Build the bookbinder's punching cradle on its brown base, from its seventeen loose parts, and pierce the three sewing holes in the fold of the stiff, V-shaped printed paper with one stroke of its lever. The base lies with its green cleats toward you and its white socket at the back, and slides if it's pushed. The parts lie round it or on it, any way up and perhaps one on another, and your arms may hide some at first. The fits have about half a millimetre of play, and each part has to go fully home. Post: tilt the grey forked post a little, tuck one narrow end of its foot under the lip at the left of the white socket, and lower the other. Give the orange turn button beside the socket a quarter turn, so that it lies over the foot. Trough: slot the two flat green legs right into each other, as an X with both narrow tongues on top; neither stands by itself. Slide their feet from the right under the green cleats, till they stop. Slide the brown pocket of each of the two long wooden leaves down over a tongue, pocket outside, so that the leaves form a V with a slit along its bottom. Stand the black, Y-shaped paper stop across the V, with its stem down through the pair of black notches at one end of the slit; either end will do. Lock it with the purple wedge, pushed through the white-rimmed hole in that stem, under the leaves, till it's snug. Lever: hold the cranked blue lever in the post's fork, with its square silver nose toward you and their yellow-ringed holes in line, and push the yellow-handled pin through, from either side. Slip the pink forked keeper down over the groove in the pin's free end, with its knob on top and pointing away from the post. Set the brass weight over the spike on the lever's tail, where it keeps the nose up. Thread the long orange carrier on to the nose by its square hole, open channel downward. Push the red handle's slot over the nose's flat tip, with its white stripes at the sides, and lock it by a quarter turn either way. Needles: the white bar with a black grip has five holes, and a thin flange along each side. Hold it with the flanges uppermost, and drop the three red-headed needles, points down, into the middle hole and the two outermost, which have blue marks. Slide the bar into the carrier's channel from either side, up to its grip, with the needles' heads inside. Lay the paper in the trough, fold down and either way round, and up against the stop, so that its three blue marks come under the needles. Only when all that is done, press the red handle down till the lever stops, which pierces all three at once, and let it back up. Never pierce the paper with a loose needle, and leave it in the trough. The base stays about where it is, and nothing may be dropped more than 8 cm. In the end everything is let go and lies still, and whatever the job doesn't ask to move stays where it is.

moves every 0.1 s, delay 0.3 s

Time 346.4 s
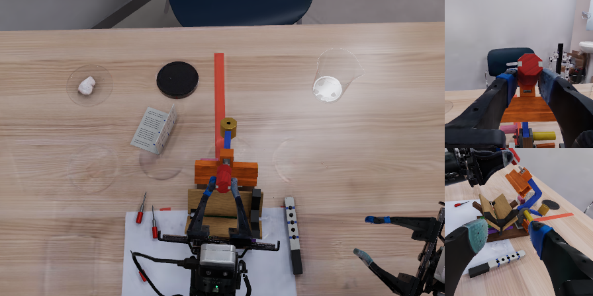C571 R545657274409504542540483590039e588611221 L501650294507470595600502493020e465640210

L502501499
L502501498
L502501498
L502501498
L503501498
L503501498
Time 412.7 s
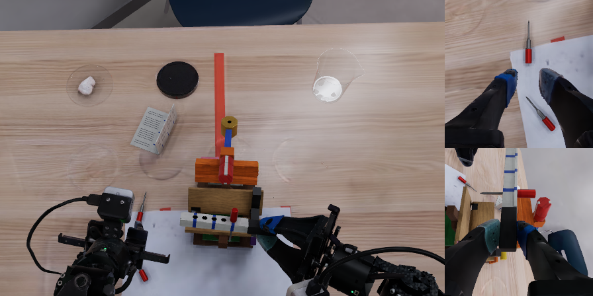C571 R510658277414522545511420559014e581621213 L462690285507583556598503482021e433633209

L504509499497500498500
L503505500
L502502501
hold
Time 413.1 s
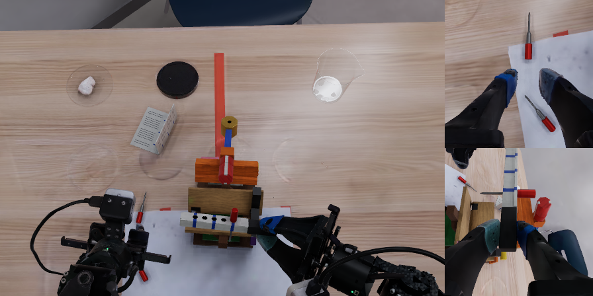C571 R510658277414522545511420559014e581621213 L462694284507585552599501484021e434634210

hold
hold
hold
L502507505
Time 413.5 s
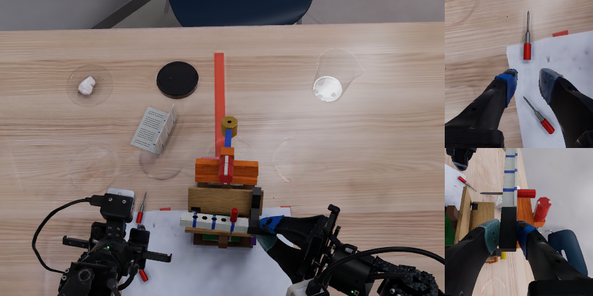C571 R510658277414522545511420559014e581621213 L462694284508585552599501484021e435634211

L502513509501501499500
L502513510
L501507506500501499500
L501506506
L501506506
L501507505
